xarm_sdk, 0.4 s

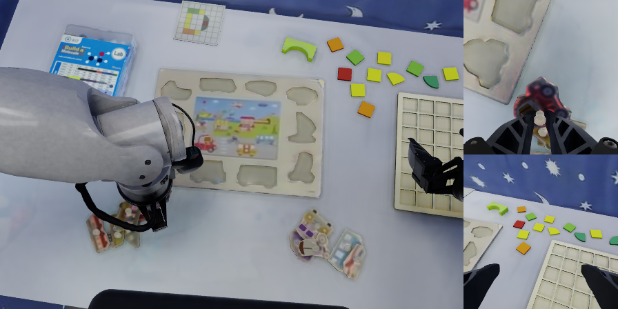R 353 -297 132, 77 24 -59, 27 -96 -3, 82. L 259 145 59, -3 9 -100, -92 -40 -1, 10. Camera 81 -4 794, 33 2 -94, 7 -100 0
right.set_servo_cartesian([353.1, -296.5, 131.7, -177.0, -53.7, 13.3])
right.set_gripper_position(850)
left.set_servo_cartesian([258.7, 144.6, 59.1, -179.3, 5.4, -66.2])
left.set_gripper_position(103)

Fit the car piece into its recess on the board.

left.set_servo_cartesian([286.5, 141.4, 58.2, -178.5, 7.6, -83.1])
left.set_gripper_position(0)
